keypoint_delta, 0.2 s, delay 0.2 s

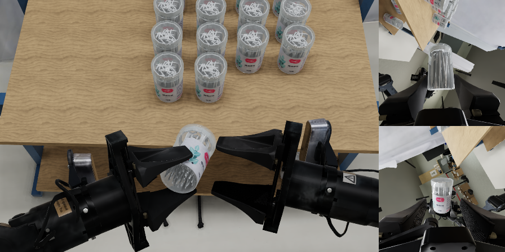R 46 545 221, -96 7 27, -6 89 -45, 66. L -11 533 209, 88 15 45, -10 -86 49, 47. Camera 989, 0 89 46, 100 0 0

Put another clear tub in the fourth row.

R462503515503496508501504504 L500500500504538478495462522
